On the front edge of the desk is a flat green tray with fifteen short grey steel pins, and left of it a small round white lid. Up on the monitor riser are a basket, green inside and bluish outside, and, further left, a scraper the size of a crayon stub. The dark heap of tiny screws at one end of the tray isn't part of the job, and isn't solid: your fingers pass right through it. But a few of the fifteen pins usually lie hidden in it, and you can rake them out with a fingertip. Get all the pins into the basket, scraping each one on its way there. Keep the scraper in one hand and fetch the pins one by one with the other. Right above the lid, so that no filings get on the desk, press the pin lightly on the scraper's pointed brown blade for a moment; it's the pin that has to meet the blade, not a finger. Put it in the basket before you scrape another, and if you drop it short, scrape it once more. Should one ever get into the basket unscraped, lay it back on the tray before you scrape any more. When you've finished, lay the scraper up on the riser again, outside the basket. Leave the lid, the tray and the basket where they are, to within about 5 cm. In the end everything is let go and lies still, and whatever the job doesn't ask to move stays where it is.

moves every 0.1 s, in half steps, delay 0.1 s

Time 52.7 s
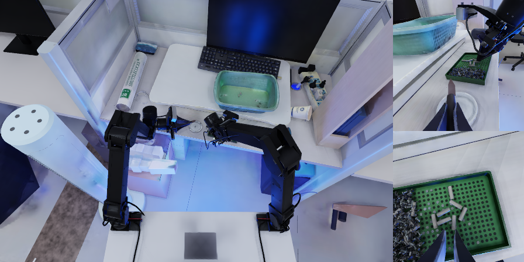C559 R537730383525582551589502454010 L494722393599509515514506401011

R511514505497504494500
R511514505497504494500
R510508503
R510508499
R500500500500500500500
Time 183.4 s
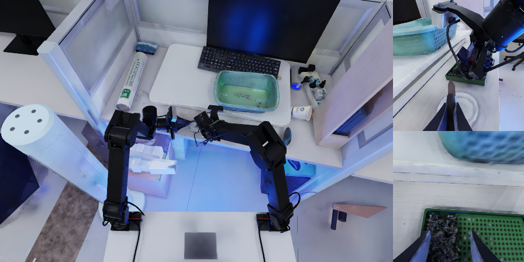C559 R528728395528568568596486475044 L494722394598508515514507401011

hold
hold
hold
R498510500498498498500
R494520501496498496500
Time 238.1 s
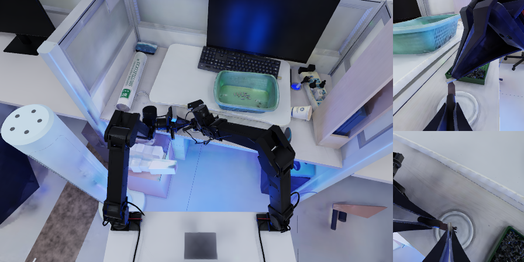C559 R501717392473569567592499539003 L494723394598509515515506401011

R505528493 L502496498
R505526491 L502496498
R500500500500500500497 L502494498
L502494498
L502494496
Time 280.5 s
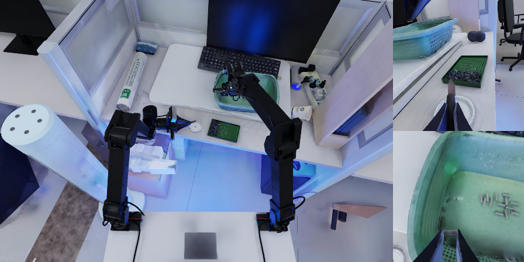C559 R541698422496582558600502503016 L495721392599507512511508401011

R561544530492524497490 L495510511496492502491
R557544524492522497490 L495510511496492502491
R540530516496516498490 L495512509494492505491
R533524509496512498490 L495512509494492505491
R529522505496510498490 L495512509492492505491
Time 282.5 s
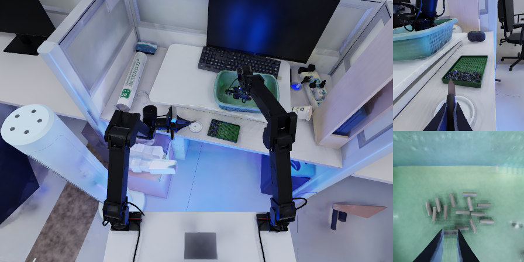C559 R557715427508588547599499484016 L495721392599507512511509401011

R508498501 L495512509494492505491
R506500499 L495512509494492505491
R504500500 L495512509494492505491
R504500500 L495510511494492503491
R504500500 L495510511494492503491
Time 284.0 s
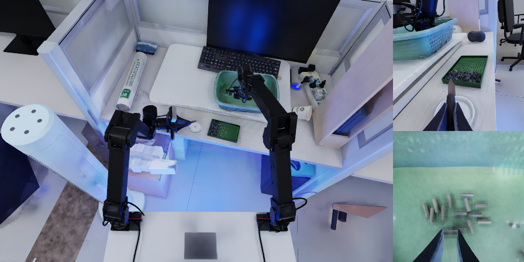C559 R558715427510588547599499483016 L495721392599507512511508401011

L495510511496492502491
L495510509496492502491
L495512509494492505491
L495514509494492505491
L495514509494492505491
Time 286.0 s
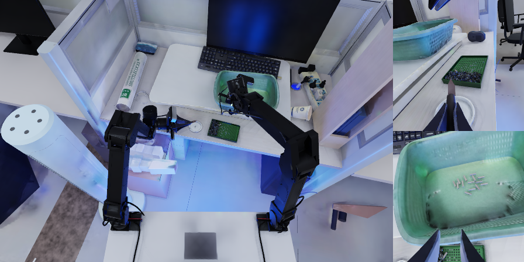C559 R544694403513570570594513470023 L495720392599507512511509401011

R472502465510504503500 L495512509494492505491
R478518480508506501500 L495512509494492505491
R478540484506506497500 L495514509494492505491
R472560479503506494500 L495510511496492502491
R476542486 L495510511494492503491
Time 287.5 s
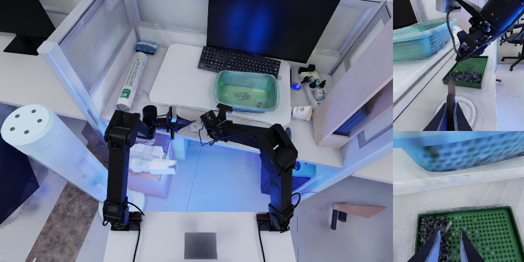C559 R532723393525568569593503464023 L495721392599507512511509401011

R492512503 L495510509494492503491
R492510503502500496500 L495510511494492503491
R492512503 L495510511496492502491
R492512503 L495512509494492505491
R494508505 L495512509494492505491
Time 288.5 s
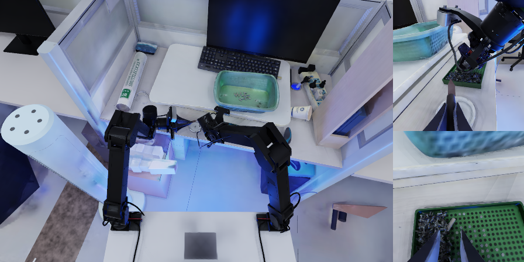C559 R531728393526568569593501464023 L495720392599507512511510401011

R498496502 L495512509494492505491
R498496502 L495514509492492505491
R498498502 L495510511494492503491
R498498502 L495510511494492503491
R498498502 L495510511496492502491
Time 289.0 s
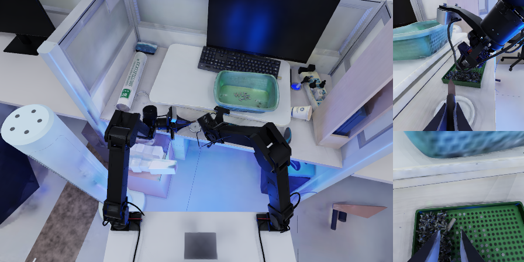C559 R530728393526568569593501464023 L495721392599507512511509401011

R498498502 L495512509496492504491
R498498502 L495512509494492505491
L495512509494492505491
L495510509494492503491
L495510511496492502491
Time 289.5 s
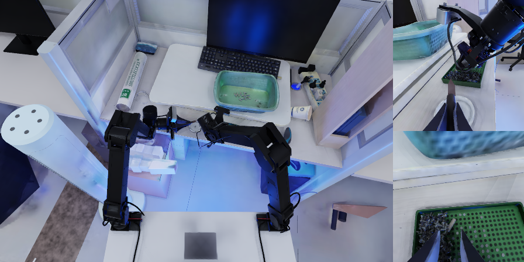C559 R530727394526567569593501464023 L495721392599507512511509401011

L495510511496492502491
L495512509494492505491
L495514509494492505491
L495512509494492505491
L495510509494492503491
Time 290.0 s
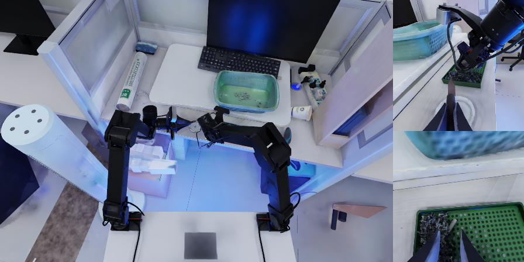C559 R530727394526567569593501464023 L495721392599507512511509401011

L495510509494492503491
L495510511494492503491
L495512509494492505491
L495512509494492505491
L495512509494492505491
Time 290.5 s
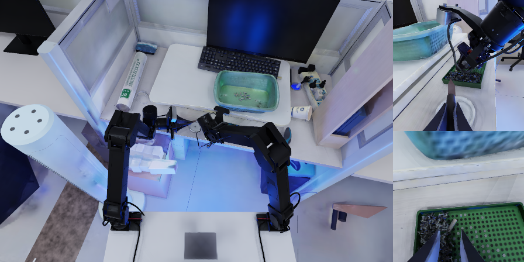C559 R530727394526567569593501464023 L495721392599507512511508401011

L495510511496492502491
L495510511496492502491
L495510511496492502491
L495512509494492505491
L495512509494492505491
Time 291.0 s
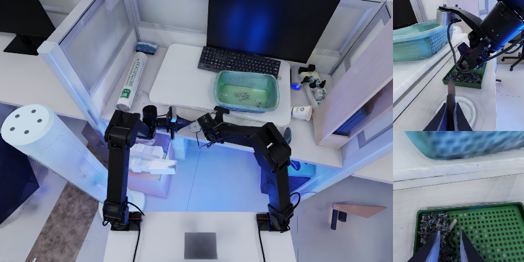C559 R530727394526567569593501464023 L495720392599507512511509401011

L495514509494492505491
L495510509494492503491
L495510511494492503491
R500504502498502498494 L495510509494492503491
R502510504498502498494 L495512509494492505491
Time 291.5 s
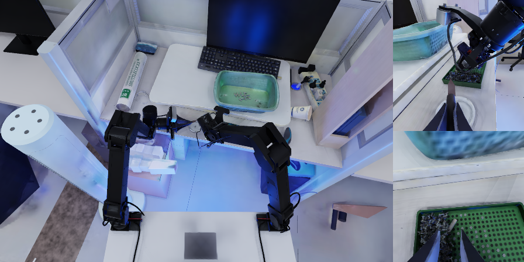C559 R530727394526567569593501464021 L495720392599507512511509401011

R504516504 L495512509494492505491
R507518505496502498500 L495512509494492503491
R507516507 L495510511496492502491
R507514505498502498500 L495510511496492502491
R504514504 L495514509494492505491
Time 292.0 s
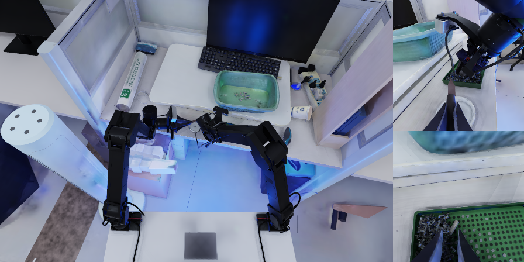C559 R530731395528568568593499463018 L495720392599507512511509401011

R504512502498502498500 L495514509494492505491
R504514500 L495514509492492505491
R500500500500500500500 L495512509494492503491
R500500500 L495512511494492503491
L495510511496492502491
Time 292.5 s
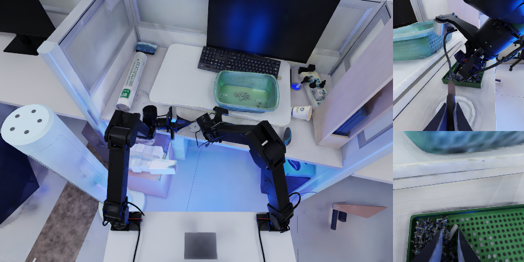C559 R531731396529567568593498462018 L495720392599507512511509401011

L495512509494492505491
L495512509494492505491
R502502500500500500482 L495514509494492505491
R500502500500500500482 L495512509494492503491
R500502500500500500493 L495510509494492503491
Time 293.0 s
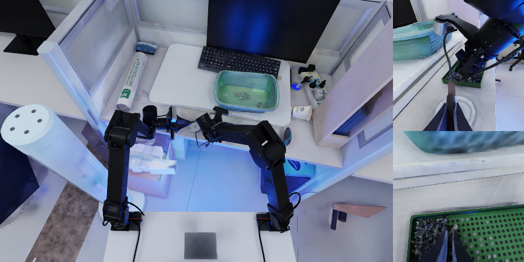C559 R531731396529567569593498462007 L495721392599507512511509401011

R502502498498500500494 L495510511496492502491
R502502498498500500494 L495512509494492505491
L495512509494492505491
L495514509494492505491
R499482494 L495512509496492502491
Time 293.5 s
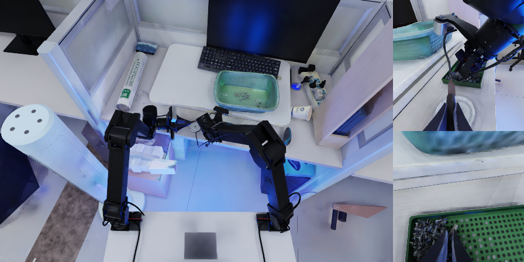C559 R531731396529567568592498462007 L495721392599507512511509401011

R499462488496500502494 L495510509494492503491
R483448488494484505494 L495512509494492503491
R465446490494470505494 L495514509494492505491
R456460486492460503494 L495514509494492505491
R454470485490456501494 L495514509494492505491
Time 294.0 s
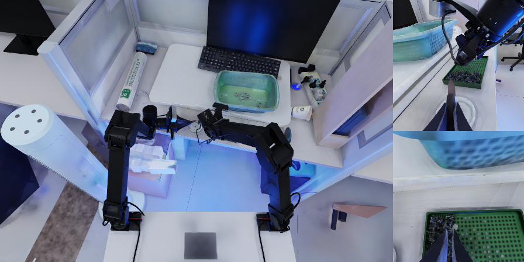C559 R527722394518570569597499475007 L495721392599507512511509401011

R452474487492456501494 L495512509494492503491
R450474487492456499494 L495512509494492503491
R448476485494456499494 L495512509494492503491
R448476483494456499494 L495514509494492505491
R446472485496456500494 L495514509494492505491
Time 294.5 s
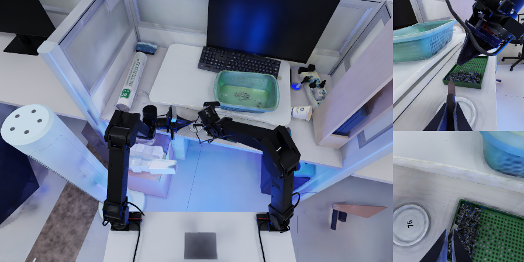C559 R517718391496576565600498508007 L495720392599507512511509401011

R448474487496460500494 L495514509492492505491
R459480490498470500494 L495512509494492503491
R465484492500478500494 L495512509494492503491
R469486493500482502494 L495510511496492502491
R469486495500484502494 L495514509494492505491
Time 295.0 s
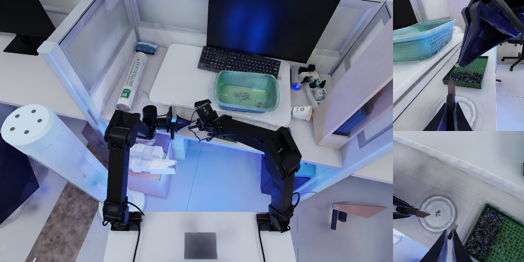C559 R508714389483577562596498529007 L495720392599507512511509401011

R475490494500486502494 L495514509494492505491
R477492494500488502494 L495514509492492505491
R478496496500488502494 L495512509494492503491
R476494496500488502494 L495510511494492503491
R478494496500490502494 L495510511496492502491
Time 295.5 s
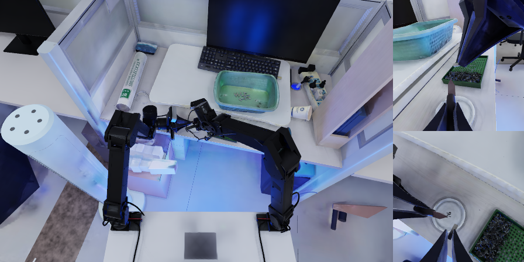C559 R504713388478577560593499537007 L495720392599507512511509401011

R483494496500492500494 L495512509494492505491
R490498497 L495512509494492505491
R492500499 L495514509494492505491
R494500499 L495512511496492502491
R494498499 L495510509494492503491
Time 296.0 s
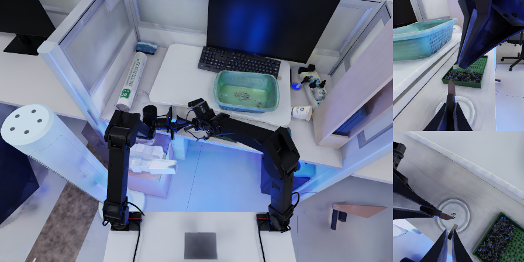C559 R503712388477577560592498539007 L495721392599507512511509401011

R494496499 L495510509494492503491
R494498499 L495514509494492505491
R494498499 L495514509494492505491
R492496499 L495514509494492505491
R494496499 L495512509494492503491
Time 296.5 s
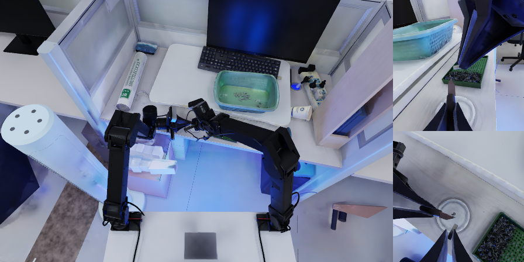C559 R503712388477577559592498539007 L495721392599507512511509401011

R494496499 L495512511494492503491
R494498499 L495510511494492503491
R494498499 L495512509494492505491
R494498499 L495514509494492505491
R494498499 L495514509494492505491
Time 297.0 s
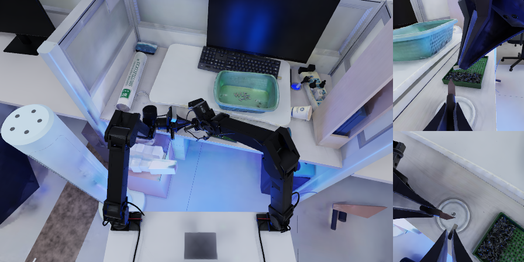C559 R503712388477577559592498539007 L495721392599507512511508401011

R494498499 L495510511496492502491
R494498499 L495510511494492503491
R496498500 L495510509494492503491
R496496500 L495514509494492505491
L495512509494492505491
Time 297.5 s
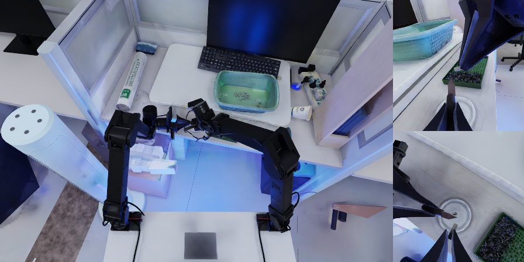C559 R503712388476577559592498540006 L495720392599507512511509401011

L495514509494492505491
L495512509494492503491
L495510511496492502491
L495510511496492502491
L495512509494492505491
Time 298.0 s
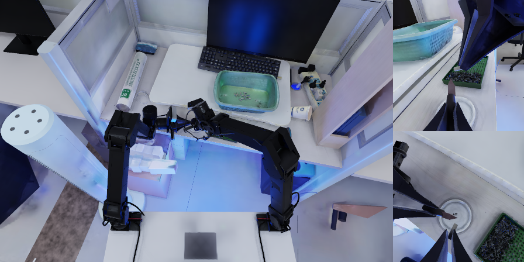C559 R502712388476577559592498540006 L495720392599507512511510401011

L495514509494492505491
L495514509494492505491
L495512509494492503491
L495512509494492503491
R496502504 L495512509494492503491
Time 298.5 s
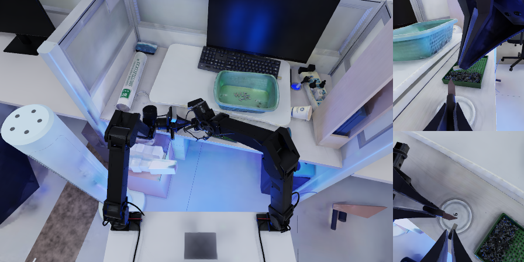C559 R502712388476577559592498540006 L495720392599507512511509401011

R493504509 L495514509494492505491
R491508511 L495514509494492505491
R491510511 L495514509492492505491
R493508509 L495512509494492503491
R498512504 L495512509494492503491
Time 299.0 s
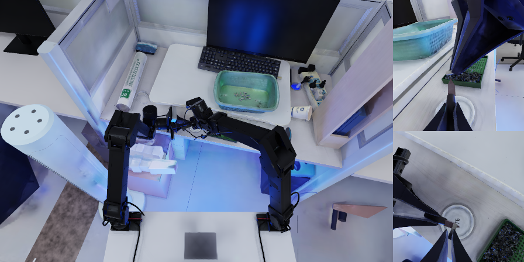C559 R500713390475576560592499540006 L495721392599507512511509401011

R502516500 L495510511496492502491
R502518500 L495514509494492505491
R504518498 L495514509494492505491
R506520497 L495514509494492505491
R506520495 L495512509494492503491
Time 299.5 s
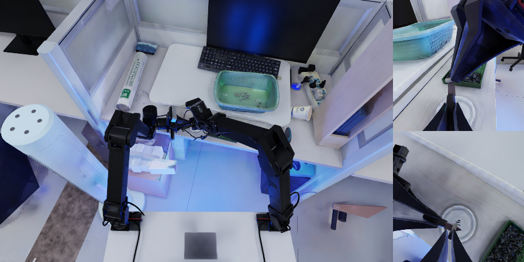C559 R500715390475576560592499540006 L495721392599507512511509401011

R506520495 L495512509494492503491
R507524493 L497510508496494502491
R509528491 L497508508496494502491
R509526491 L497508506498494502491
R500500500500500500495 L497506506498494502491
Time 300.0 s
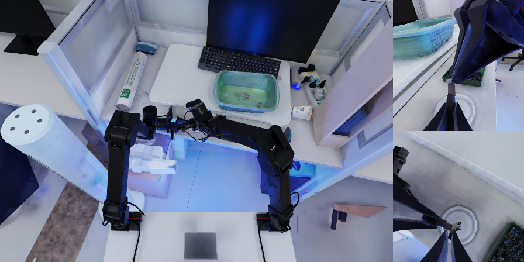C559 R500716391474574561592500540006 L494722393599508513512507401011

L499504506
L499504506
R502506498 L497506508496494502491
R502506498 L497508508496494502491
R504510498 L497508508496494502491
R504516496 L497508508496494502491
R504516496 L497508506496494502491
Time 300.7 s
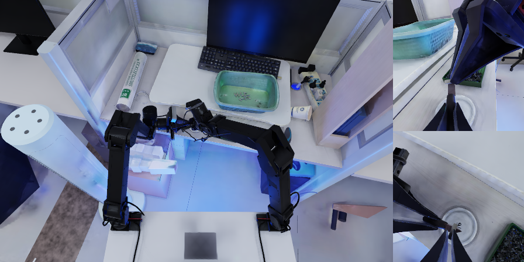C559 R499716391473574562592500540006 L495721393599507512512508401011

R504516496 L497508506496494502491
R506514495 L499506506496494502491
R506512495 L499506506496496502491
R522488500496504498495 L499506506496496502491
R539464506496508498495 L499506506498496502491
R549444509496510498495 L497506506498494502491
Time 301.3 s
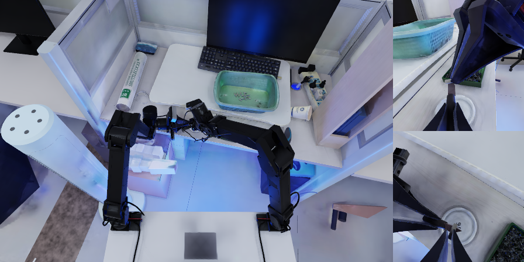C559 R501714391474575561592500539006 L495721393599507512511508401011

R535454512500508500495 L495508507498494502491
R538460514500508500495 L497508506496494502491
R544458516502510502495 L497508506496494502491
R551440523504512504495 L497508506496494502491
R556440533504514504495 L489496525495486513491
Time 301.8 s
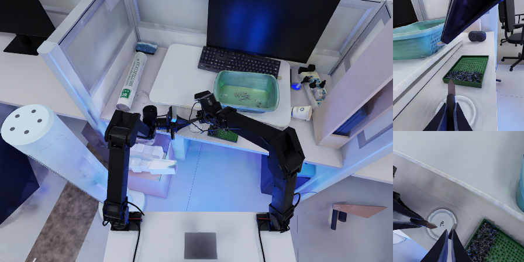C559 R511702395478574564595501532006 L495721393599507512511508401011

R558450532502516504495 L480484544494478521491
R557456530502516502495 L476476557494472525491
R560464536500516502495 L473490555491472525491
R563472542500516502495 L471502553487472526491
R563482542498516500495 L471506551485474526491
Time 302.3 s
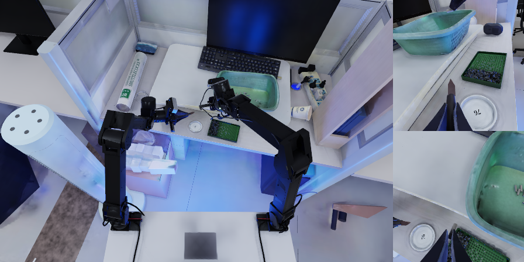C559 R524691405484571568598502520006 L491715403594521525524507403011

R563502544494518499495 L469506553484472524491
R563514544492518499495 L469508553484472524491
R563520544492516499495 L467508554482472522491
R561524544492516497495 L465508556482472520491
R561528544492516497495 L464512558482472520491
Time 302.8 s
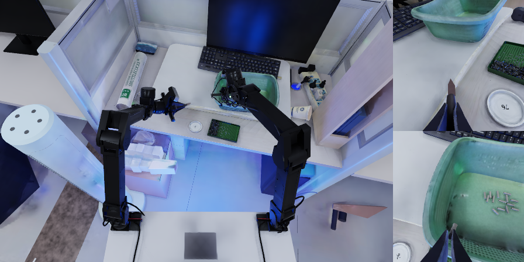C559 R538693416494574567600502507006 L486713415585537538540503408011

R560532540492516497495 L464520558480470520491
R560534538492514497495 L460532562480470518491
R560534538492514499495 L457538569480472516491
R560536538492514499495 L455542571481472514491
R538526522494510499495 L466534542485480512491
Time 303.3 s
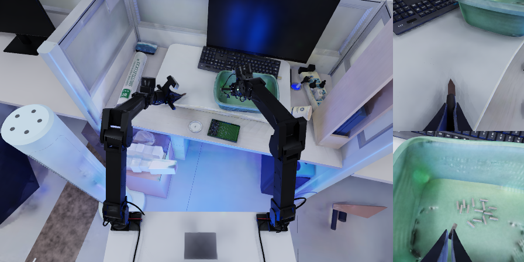C559 R552701426503578563600500496006 L481715430573549547555499416011

R538528518494510499495 L478532516491486509491
R547534525494510499495 L484534504493492507491
R551542529492512499495 L492536501494494505491
R544532518494510499495 L492532499494494505491
R533524513496508498495 L490522501496494504491
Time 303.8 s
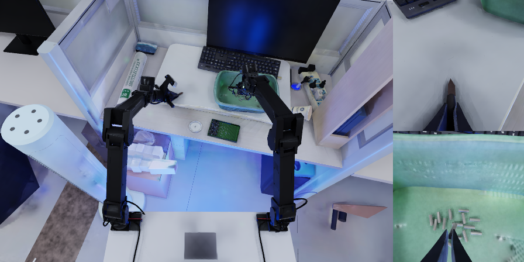C559 R562708432508581559599498488006 L478719432571551549558498419011

R527518513498506500495 L490522499496496504491
R527524511496506500495 L490520499494496505491
R529520509496506500495 L490520499494496505491
R523514508498506500495 L490520499494494505491
R517512506 L490520499494494505491
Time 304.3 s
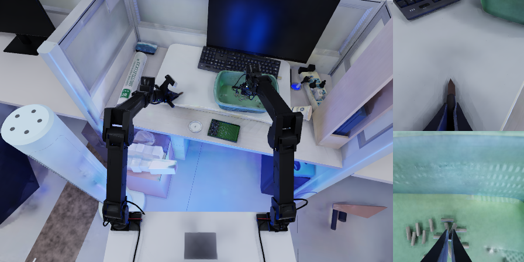C559 R567712434510581557599498485006 L478719432571550550558498419011

R515512507498504500495 L490520499495494507491
R517512506 L488520499495496507491
R517512504498504500495 L488522499493496507491
R515512505 L490520499492494505491
R510508503 L490520497494494505491
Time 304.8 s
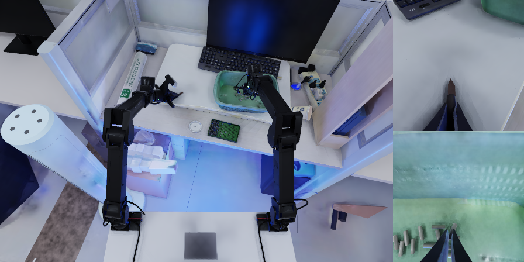C559 R569714436511582557599498483006 L478719433571551549558498419011

R506504501 L488520497494494505491
R504500500 L488522497495494507491
R504502500 L488522497493494507491
R504502498 L488522497493494507491
R506504497 L488522497493494507491
R506504497 L488522497493494507491
R504504498 L488522497493494507491
R506502497 L488522497493494507491
R506502497 L488520497493494507491
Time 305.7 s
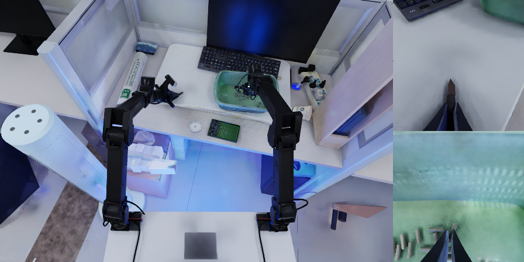C559 R569715436511582557599498483006 L478719433571550550558499419011

R504504498 L489518495492496505491
R504504498 L492518497494496505491
R504502498 L492518497494496505491
R506502497 L492518497494496505491
R506502497 L490518497494496505491
R504504498 L490518497494496505491
R506504497 L492518497494496505491
R504502498 L492518497494496505491
R504502498 L492518497494496505491
R504502498 L490518497494496505491
R504504498 L490518497494496505491
R506502497 L492518497494496505491
R504502498 L492518497494496505491
R504502498 L490518497494496505491
R504504498 L492518497494496505491
R504500498498502498522 L492516497494496505521
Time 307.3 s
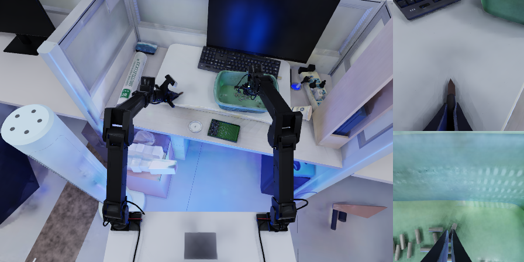C559 R570715436511582557599498483006 L478719433571550550558498419011

R504498498498502498522 L492518497494496505521
R496478478498504500516 L490516497494496505516
R488460459 L490514499496496504500
R489448453 L490514501496496502500
R482434446502504498500 L479486492496496502500
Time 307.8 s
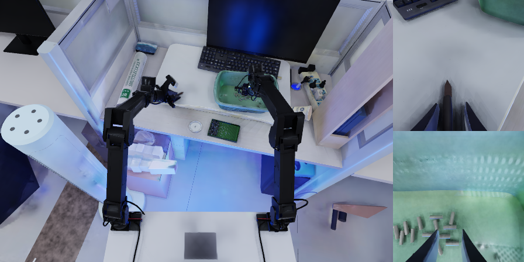C559 R568709431511582556598499482025 L479719432571551549558498418030

R485436431500506498500 L468456483496496502500
R489444431500506498500 L457440474
R492452439 L455426474
R494462442 L457426470506504497500
R498476462 L476448478506506497500
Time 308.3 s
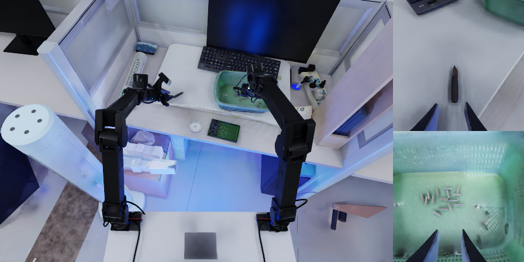C559 R564697416512582555598498481025 L468710426566556550562496422031

R496476462 L473458475506506495500
R495480452 L466462465506506495500
R495474446 L458456462508506495500
R496476458 L461456476510504497500
R498484462 L487470487508504495500
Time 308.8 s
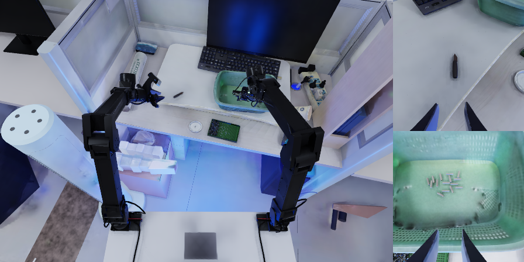C559 R561691407512582556598499481025 L457704420566556550562497422031

R498488464500500498500 L504480496506506495500
R499488468 L512482499506506495500
R499490474 L508480501508506495500
R500494478 L508480503508504495500
R502496480 L508480503508504495500
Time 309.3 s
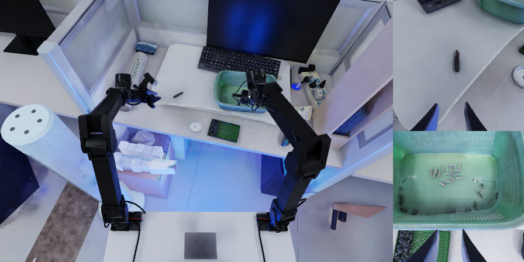C559 R560688401511582556598499482025 L457704419566556549562496421031

R504494481 L506480503508504495500
R502494482500500498500 L506478503508504495500
R502494482 L506478503508504495500
R503496486 L508478503508504495500
R503498492 L506478503508504495500
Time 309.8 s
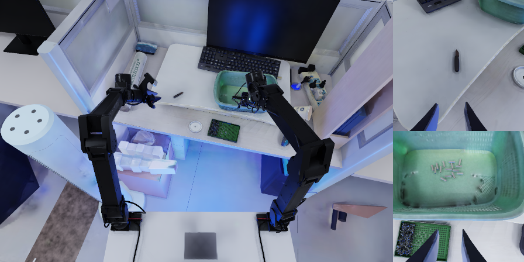C559 R559687397511582556598499483025 L457704419566556549562496421031

R504502496 L506480503508504495500
R506502495 L506480503508504495500
R506502495 L506478503508504495500
R504500498 L506478503508504495500
R504498498 L506480503508504495500
R504500498 L506478503508504495500
R504498498 L506478503508504495500
R506498497 L506478503508504495500
R506500497 L506478503508504495500
R506498497 L508478503508504495500
